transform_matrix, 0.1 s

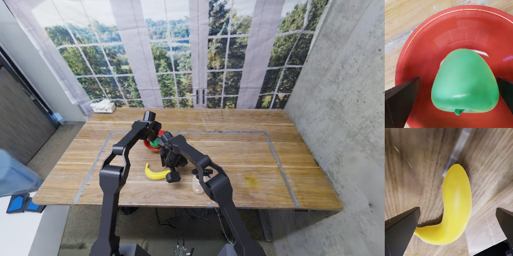R 369 96 34, -11 38 -92, -94 -34 -3, 86. L 572 177 55, 46 -5 -89, -40 -90 -15, 86. Camera -64 -42 797, 71 0 -71, 0 -100 0
right matrix: 0.320 -0.941 -0.109 0.369 -0.863 -0.337 0.376 0.096 -0.391 -0.027 -0.920 0.034; gripper: 0.086
left matrix: 0.796 -0.397 0.457 0.572 -0.423 -0.905 -0.050 0.177 0.433 -0.154 -0.888 0.055; gripper: 0.086

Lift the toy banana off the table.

right matrix: 0.319 -0.942 -0.109 0.368 -0.863 -0.336 0.378 0.102 -0.392 -0.026 -0.919 0.023
left matrix: 0.796 -0.397 0.457 0.564 -0.423 -0.905 -0.050 0.180 0.433 -0.154 -0.888 0.080
